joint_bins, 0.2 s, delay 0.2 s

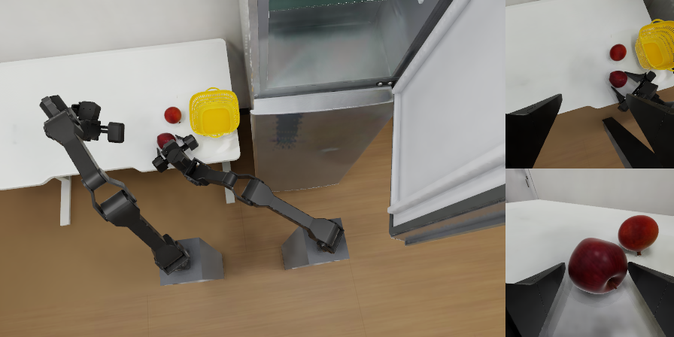R joints 54 171 124 26 22 7, 465 284 32, 81 48 -33, 52 -86 2, 84. L joints 30 118 113 -66 21 41, 434 430 263, 44 -15 -88, -26 -96 4, 86. Camera -85 14 1224, 32 -4 -95, -13 -99 0

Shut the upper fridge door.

129 91 84 137 126 128 249 128 128 128 128 128 128 255
